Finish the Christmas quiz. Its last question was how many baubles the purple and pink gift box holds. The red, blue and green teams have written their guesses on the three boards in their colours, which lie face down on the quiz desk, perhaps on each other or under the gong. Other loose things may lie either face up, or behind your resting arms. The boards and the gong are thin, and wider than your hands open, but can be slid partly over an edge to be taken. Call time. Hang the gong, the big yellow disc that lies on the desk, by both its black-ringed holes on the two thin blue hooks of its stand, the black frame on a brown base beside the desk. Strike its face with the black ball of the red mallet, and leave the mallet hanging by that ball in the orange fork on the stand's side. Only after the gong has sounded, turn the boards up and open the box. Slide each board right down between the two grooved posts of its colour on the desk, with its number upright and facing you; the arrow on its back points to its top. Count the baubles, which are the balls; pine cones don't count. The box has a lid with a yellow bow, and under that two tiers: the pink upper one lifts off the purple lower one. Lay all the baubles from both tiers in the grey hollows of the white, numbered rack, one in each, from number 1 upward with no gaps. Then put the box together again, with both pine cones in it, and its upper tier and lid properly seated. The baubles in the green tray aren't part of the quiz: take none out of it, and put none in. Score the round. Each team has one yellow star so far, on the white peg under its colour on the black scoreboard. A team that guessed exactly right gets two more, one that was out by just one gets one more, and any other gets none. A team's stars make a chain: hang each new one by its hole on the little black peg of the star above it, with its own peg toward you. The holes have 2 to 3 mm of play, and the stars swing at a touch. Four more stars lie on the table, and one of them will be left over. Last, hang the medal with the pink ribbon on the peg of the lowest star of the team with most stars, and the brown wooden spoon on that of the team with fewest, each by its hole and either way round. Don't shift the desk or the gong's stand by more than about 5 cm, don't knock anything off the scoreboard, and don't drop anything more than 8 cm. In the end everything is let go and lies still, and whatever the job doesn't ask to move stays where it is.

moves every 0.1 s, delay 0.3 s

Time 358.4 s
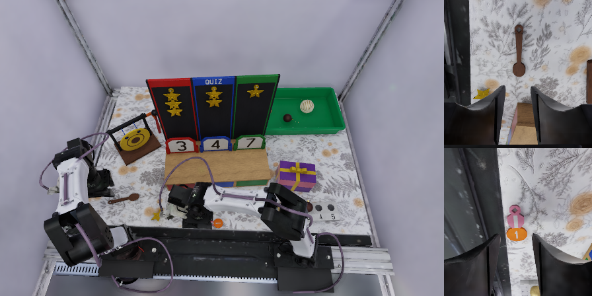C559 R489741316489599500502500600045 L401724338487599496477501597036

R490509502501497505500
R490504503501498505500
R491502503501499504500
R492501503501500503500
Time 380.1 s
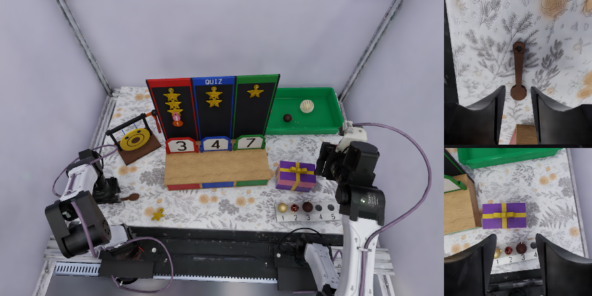C559 R583676344513557581599500484054 L402741338487599496476501597036

L500521502
L499514503
L498507504
L498502504
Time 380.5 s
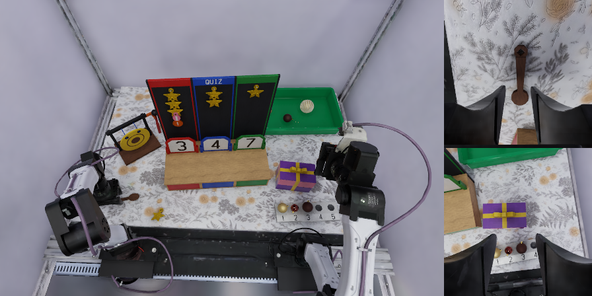C559 R583676344513558581599500485054 L402745337488599495476502597036

L499501502
hold
hold
L500504500499500499500
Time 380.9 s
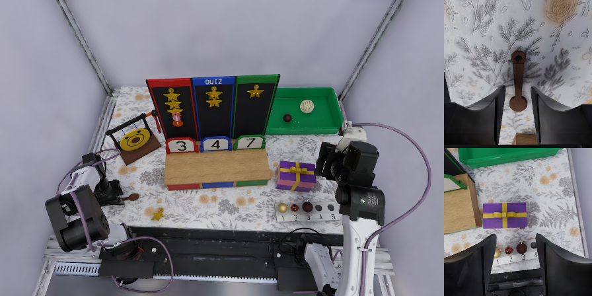C559 R583676344513558581599500485054 L402747338488599496476501597036

L500506499
L501509499498500499500
L500509499
L500506500
L500506499
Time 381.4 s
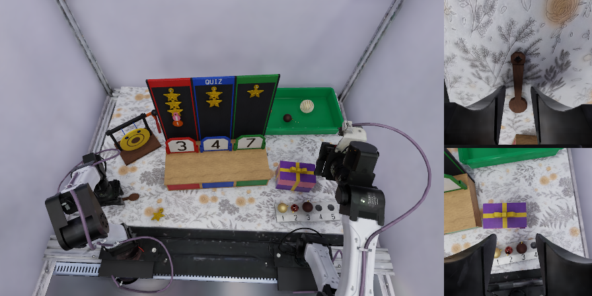C559 R583676344513558581599500485054 L402749338488599495476502597036

L500506499
L500505499
L500505499
L500506499
L500506499
L500505499
L500505499
L500506499
L500506499
L500505499
L500506499
L500505499498500499465
L500505499498500499465
L501505496497500499478
L502503492496500499491
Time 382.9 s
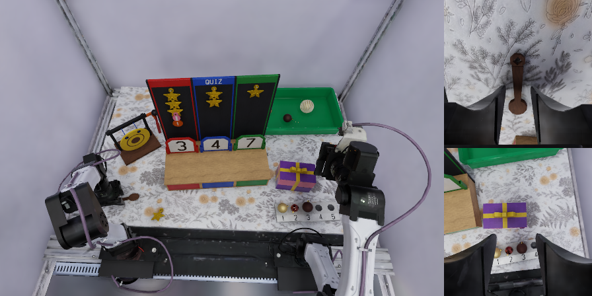C559 R583676344513558581599500485054 L402749339488599496476501597029

L502502492496500499491
L502502492496500499491
L502492492496500499491
L502481492496500499491
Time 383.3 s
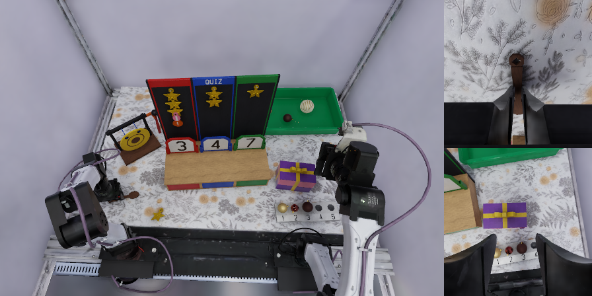C559 R583676344513558581599500485054 L401749340488599498476499597010

L504467493496501500491
L504453499498503502491
L514448506502510507491
L525450507502516511491
L537454505502521515491
L539456506502523518491
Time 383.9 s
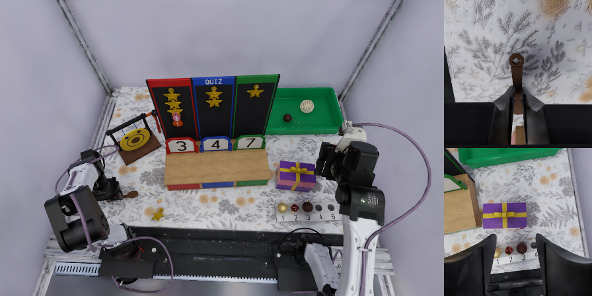C559 R583676344513558581599500485054 L403740341488599497479500598010

L538455509504522520491
L536455511506522522491
L534455512508521523491
L533456513510520523491
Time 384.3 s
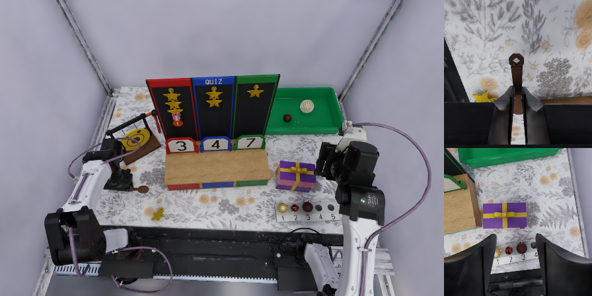C559 R583676344513558581599500485054 L417729343479598506506495600010

L533456515511520524491
L534457518512519524491
L536456520513520525491
L537454522515520525491
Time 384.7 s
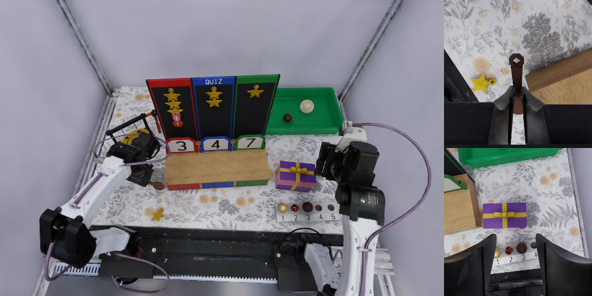C559 R583676344513558581599500485054 L436716347467591525540490591010

L539453523517520525491
L540452524519521524491
L543450526520521524491
L545448528521522524491
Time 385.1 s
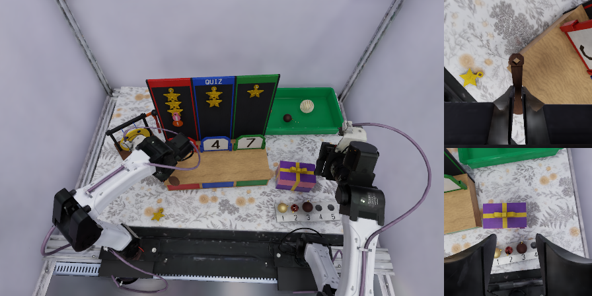C559 R583676344513558581599500485054 L452707351461582541561490578010

L549446530523522524491
L552446530524523525491
L555445530525523524491
L558445531526522523491
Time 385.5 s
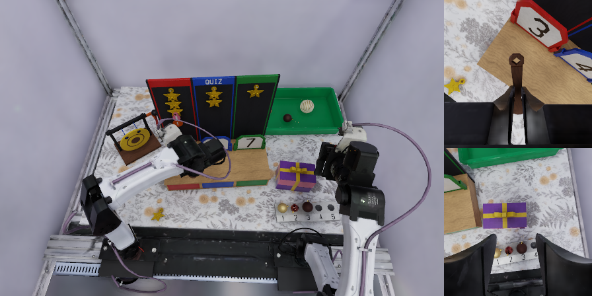C559 R583676344513558581599500485054 L471696356462568563579489560010

L561444532526520521491
L564444533527519519491
L568444533527517516491
L569445531527515514491
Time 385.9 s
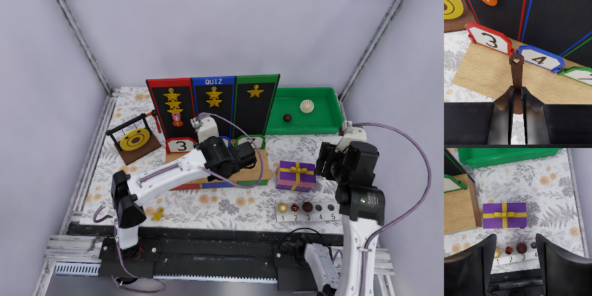C559 R583676344513558581599500485054 L492686362470549582592494538010

L569446530525512509491
L568447528524510506491
L554454529520506502491
L540461530516504500491
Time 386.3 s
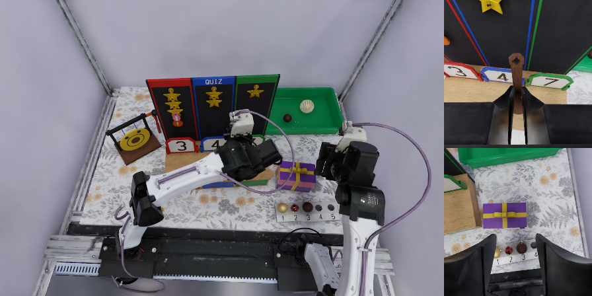C559 R583676344513558581599500485054 L513677370484529595599501516010

L520469532512501499491
L507475533509499497491
L498481533506498497491
L496484531505498496491
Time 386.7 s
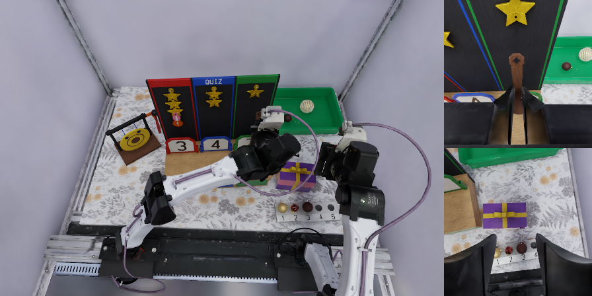C559 R583676344513558581599500485054 L532671377494514599600505505010

L499486520504500496491
L502487509503501496491
L503486503503501496491
L502487501503501496491
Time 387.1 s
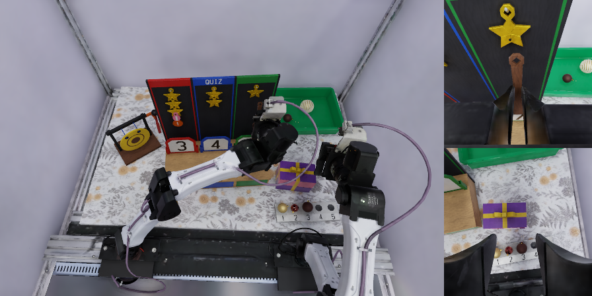C559 R583676344513558581599500485054 L532670387492509599600506508010

L502487501502500496491
L501488501502500497491
L500489501502500497491
L500493501
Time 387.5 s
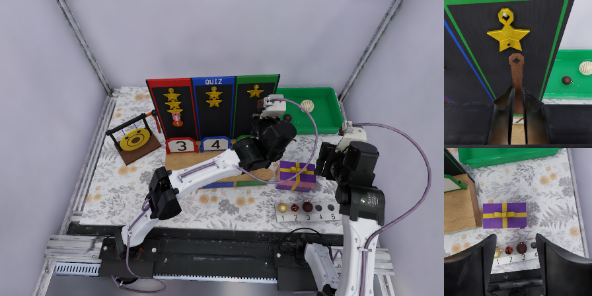C559 R583676344513558581599500485054 L532669387493509599600505507010

L500496500
L499497500
L499497500
L499498500
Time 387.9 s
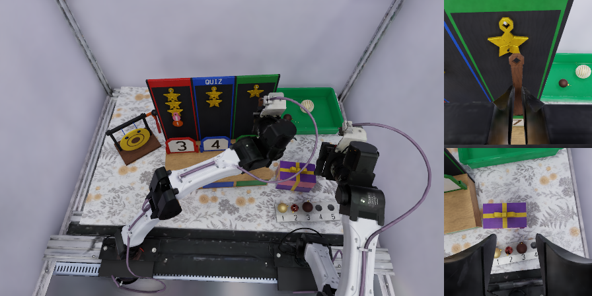C559 R583676344513558581599500485054 L533667387493508599600502507010

L499498500
L499498500
L499498500
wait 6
L496501503500501501491
L492503506
L489505508500502502491
L485504510
L488496506
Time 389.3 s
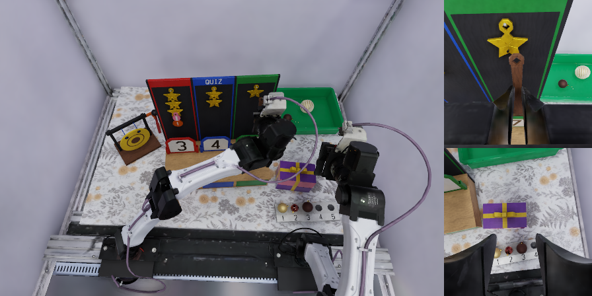C559 R583676344513558581599500485054 L533668388494507600600502506010

L492489502
L496488498
L497491497
L497494497
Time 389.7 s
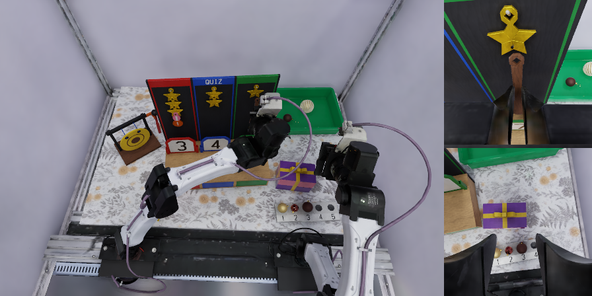C559 R583676344513558581599500485054 L530671391494508599600506506010

L496495497
L497495497
L498495498
L499497499
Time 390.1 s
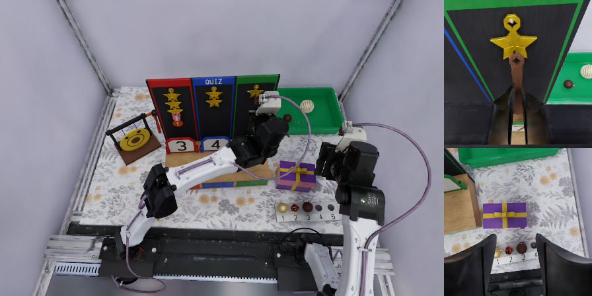C559 R583676344513558581599500485054 L530670391495508600600504505010

hold
L501503500
L501503500
L501502500
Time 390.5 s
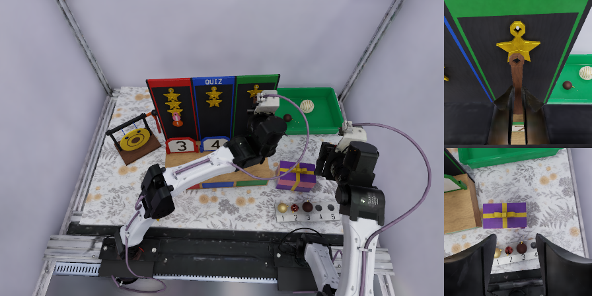C559 R583676344513558581599500485054 L529668391495507600600503505010

L501502500
L501502500
L501502500
L501502500
L501502500
L501503502
L501504504499500501491
L501505506
L501505508
L501505508
L501505508
L501506507
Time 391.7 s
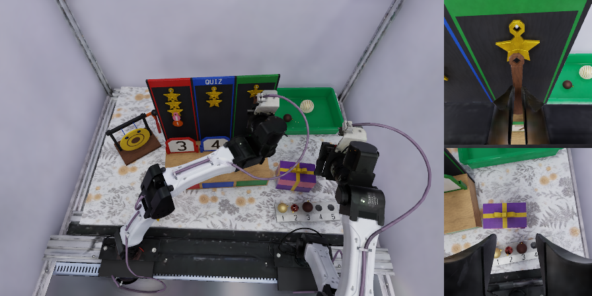C559 R583676344513558581599500485054 L529668391495507600600503504010

L502506506
L502507506
L502507506
L502508505
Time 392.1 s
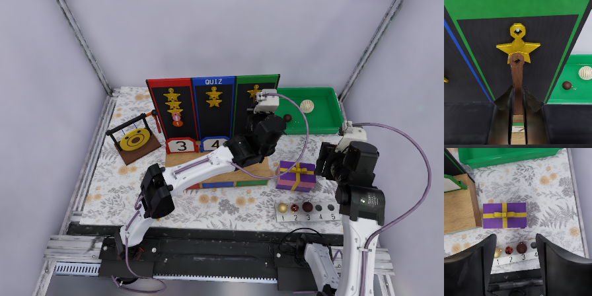C559 R583676344513558581599500485054 L529668391496507600600503504010

L501509504
L501507502
L501502500
hold
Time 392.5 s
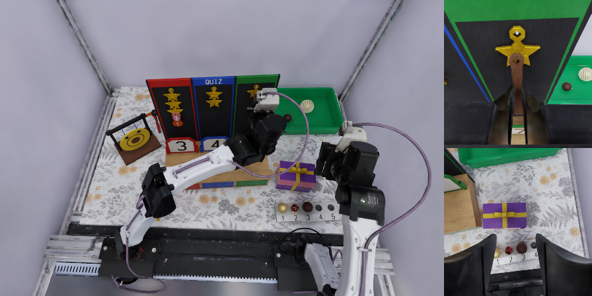C559 R583676344513558581599500485054 L529668392495507600600503505010

L500498499
hold
hold
hold
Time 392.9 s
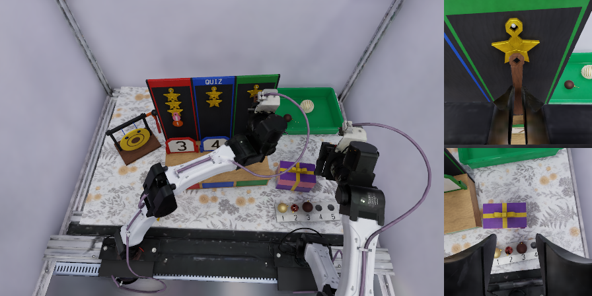C559 R583676344513558581599500485054 L529670393495508600600505505010

L499499501
L499499502
L499500503
L499500504
L499500504
L499500504
L500500503
L501500502
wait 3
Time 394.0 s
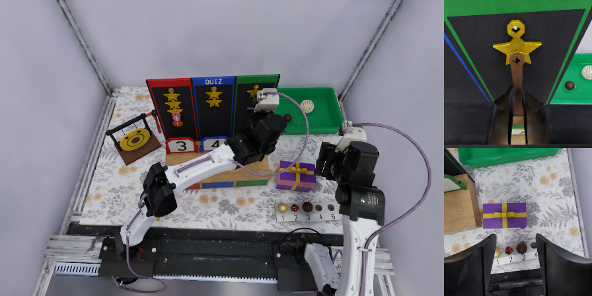C559 R583676344513558581599500485054 L529670394495508600600505505010

hold
hold
hold
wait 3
L499501502
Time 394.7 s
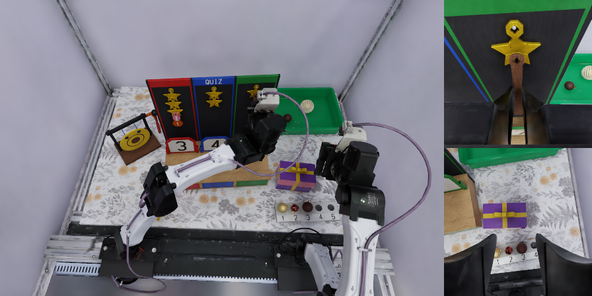C559 R583676344513558581599500485054 L529670394495508600600504505010

L499502503
L499503505
L499505505
L499505504
L500503503
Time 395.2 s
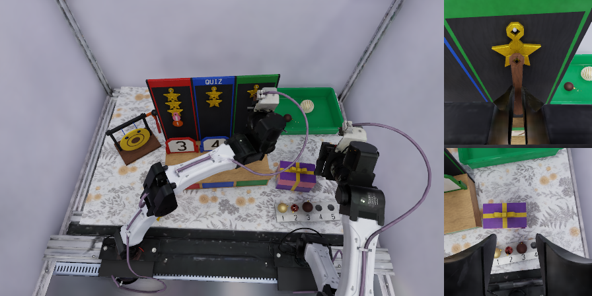C559 R583676344513558581599500485054 L529670394495508600600504505010

L500503501
L500503501
L500502501
L499502501
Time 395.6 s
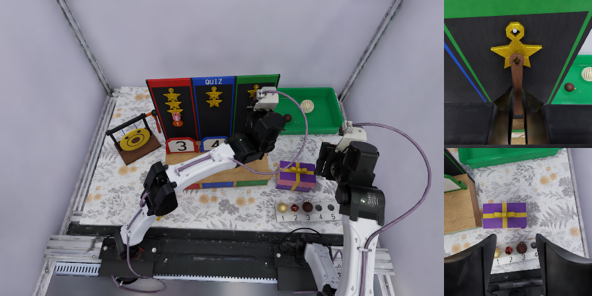C559 R583676344513558581599500485054 L529670395495508600600504505010

L500502500
L500502500
L500502500
L499502500
hold
L500502500
L499502500
L499502500
L499503500
L500504501
L500503500
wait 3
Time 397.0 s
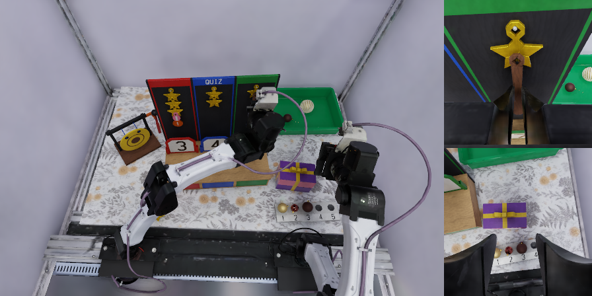C559 R583676344513558581599500485054 L529671396495508600600504505010

L500501499500500501530
L500501499500500501530
L500501500500500501527
hold
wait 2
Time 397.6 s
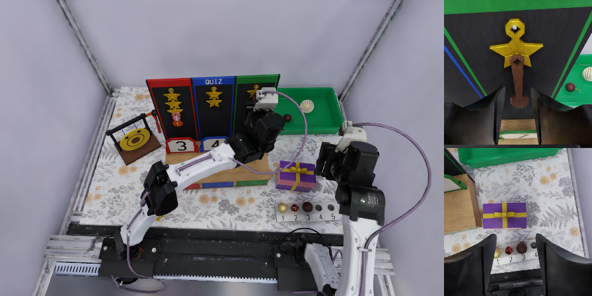C559 R583676344513558581599500485054 L529671396495508600600504505038

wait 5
L501499490
L502498480
L503497468
L501491460
L493481456501499496500
L481472457501498493500
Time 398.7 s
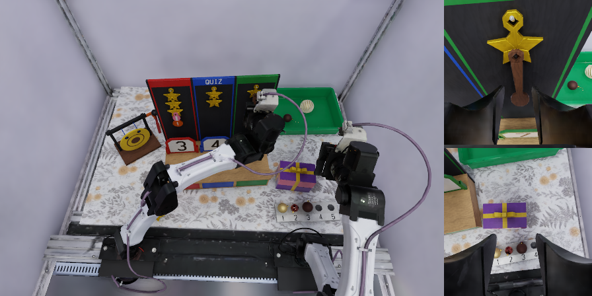C559 R583676344513558581599500485054 L529674395495509599600507505039

L458470465499496492500
L442474471497495492500
L424481474494494493500
L414487474492494493500
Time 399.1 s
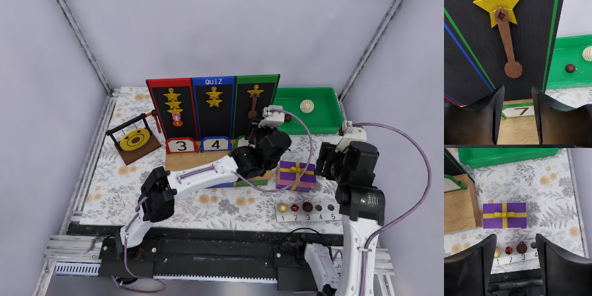C559 R583676344513558581599500485054 L530676382499511599599510500039

L409492474490495493500
L409496473489497494500
L412500471488498494500
L414504470487499495500
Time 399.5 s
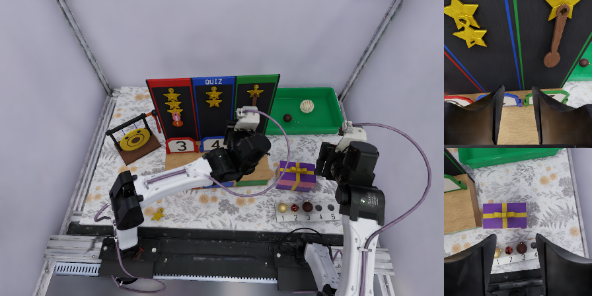C559 R583676344513558581599500485054 L510673376495517598600508504039

L416506470486499496500
L417509470486499497500
L417510469485500497500
L418512468485501498500
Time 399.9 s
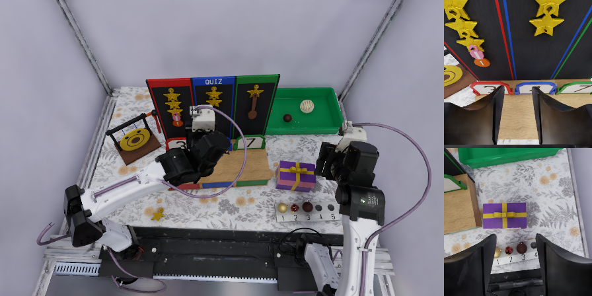C559 R583676344513558581599500485054 L479671369492528596600503507039

L419513468484501498500
L421513467484503500500
L425515467483505501500
L430517468483507501500
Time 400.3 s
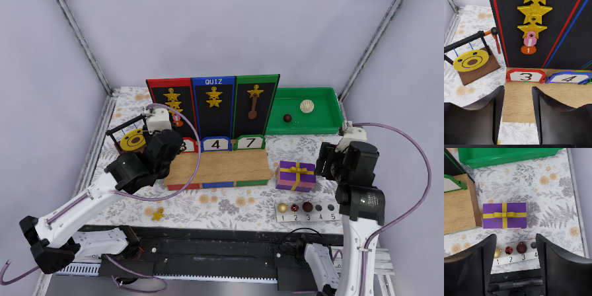C559 R583676344513558581599500485054 L454671364490538592599499511039

L446516471484509501500
L461515476486511500500
L482513483489514499500
L493508488492514499500
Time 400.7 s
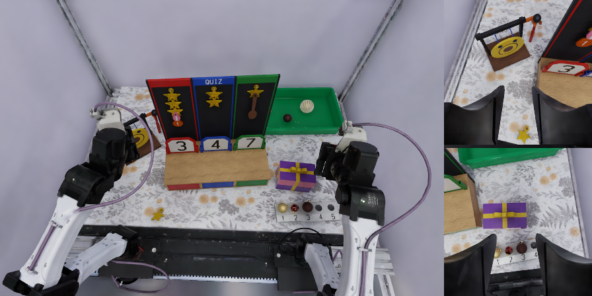C559 R583676344513558581599500485054 L421672356482549585598499521039

L503503493496513499500
L508499496498511499500
L509496499500508499500
L507495499501505499500
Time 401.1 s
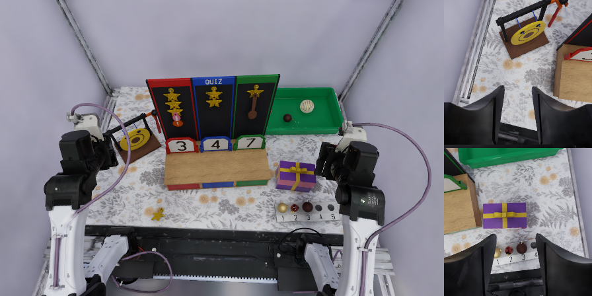C559 R583676344513558581599500485054 L413676352485557581598501518039

L504494499501503499500
L503494499
L502494499
L501494500
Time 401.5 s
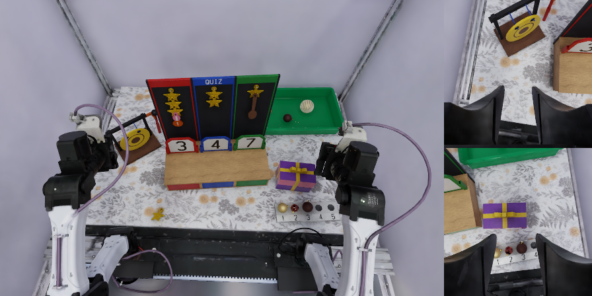C559 R583676344513558581599500485054 L414677351490558581599501511039

L501496500
hold
hold
hold
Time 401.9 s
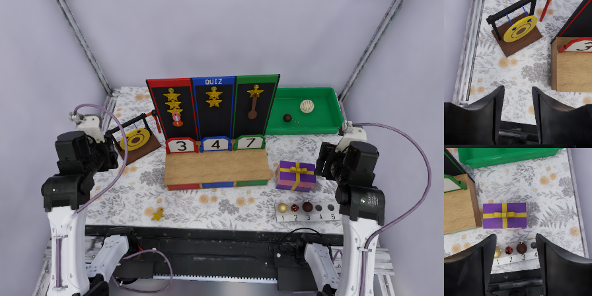C559 R583676344513558581599500485054 L415675351493558581600500509039

hold
hold
hold
hold
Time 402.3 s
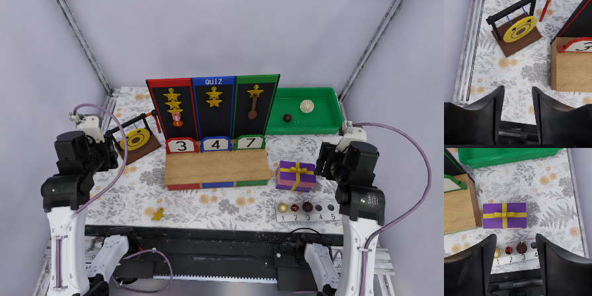C559 R583676344513558581599500485054 L415675351493558581600500509039

hold
hold
hold
hold
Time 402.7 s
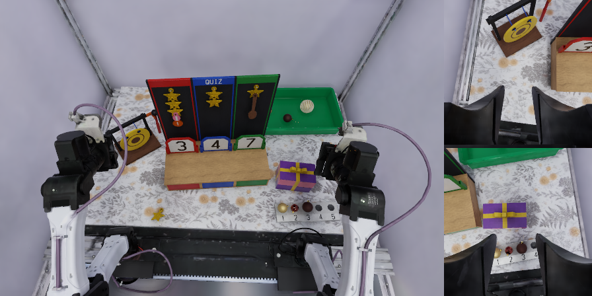C559 R583676344513558581599500485054 L415675351493558581600500509039

hold
hold
hold
hold
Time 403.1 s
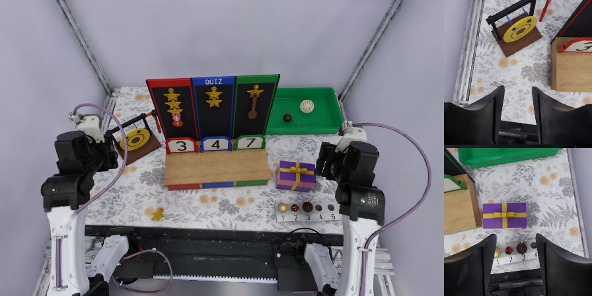C559 R583676344513558581599500485054 L415675351493558581600500509039

done
